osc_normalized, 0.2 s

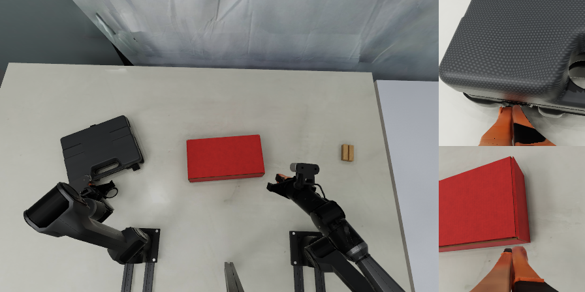R 214 -171 165, 56 34 -76, 3 -92 -39, 0. L 194 512 15, 50 51 -70, 58 -80 -16, 0. Camera 60 22 971, 31 0 -95, 2 -100 0

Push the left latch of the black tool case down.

[0.000, 0.000, 0.000, 0.000, 0.000, 0.000, 1.00, -0.070, -0.122, 0.096, -0.030, 0.012, -0.013, 1.00]
